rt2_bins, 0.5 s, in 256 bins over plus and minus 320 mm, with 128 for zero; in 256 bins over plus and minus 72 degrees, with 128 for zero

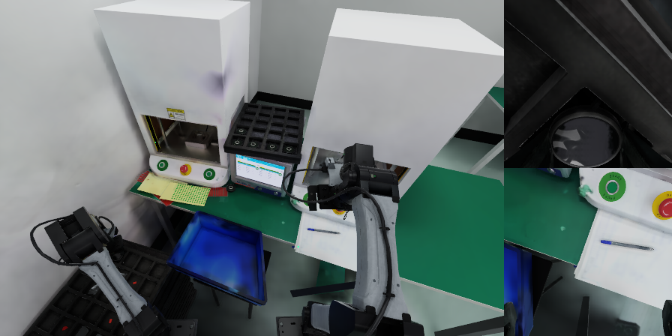R 274 -267 310, 45 3 -89, 1 -100 -3, 98. L 302 535 -122, -2 -2 -100, 44 -90 1, 46. Camera -93 -21 829, 70 -4 -71, -3 -100 3

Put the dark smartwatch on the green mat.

0 128 128 128 128 128 128 0 127 127 152 127 129 128 162
